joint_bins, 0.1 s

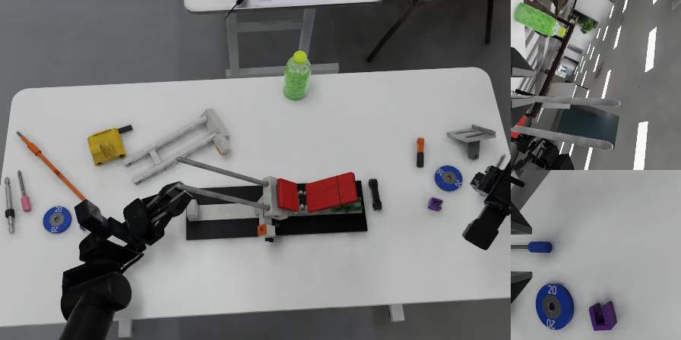R joints -56 -62 76 -69 53 -29 45, 485 -498 76, 28 -21 -94, 60 80 0, 37. L joints -19 22 -35 -45 67 -25 -72, 490 152 151, 46 -82 33, -87 -35 35, 20. Camera 154 25 1107, 37 -2 -93, -6 -100 0

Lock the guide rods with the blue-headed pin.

128 129 128 130 128 130 128 91 128 128 128 128 128 128 128 50
